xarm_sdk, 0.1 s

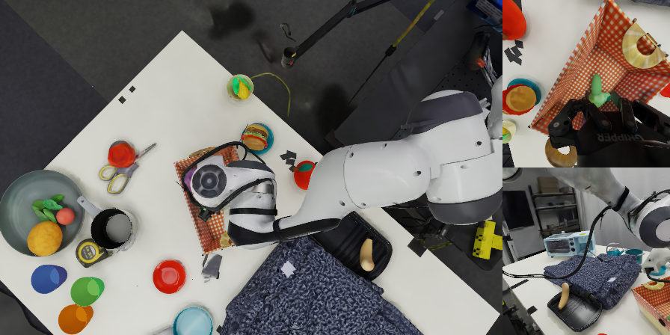R 563 -413 77, 6 3 -100, 99 12 6, 57. Camera 551 -309 1215, -10 -9 -99, -67 74 0
arm.set_servo_cartesian([563.1, -413.3, 77.0, 176.5, -1.3, 97.0])
arm.set_gripper_position(545)

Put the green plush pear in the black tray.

arm.set_servo_cartesian([566.4, -416.3, 68.1, 176.0, -0.3, 97.1])
